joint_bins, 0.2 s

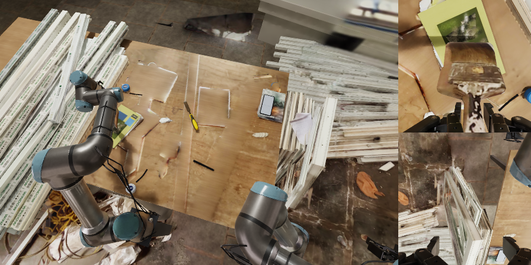R joints -16 -125 103 -59 -63 -108, 197 -595 522, 48 1 -88, -1 100 0, 88. L joints 116 -59 79 -119 -102 66, 622 738 260, 23 -12 -97, 65 76 6, 35. Camera 60 33 1358, 41 11 -90, 27 -96 0

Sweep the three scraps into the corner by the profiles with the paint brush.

128 128 128 128 128 128 255 113 125 143 97 132 91 0
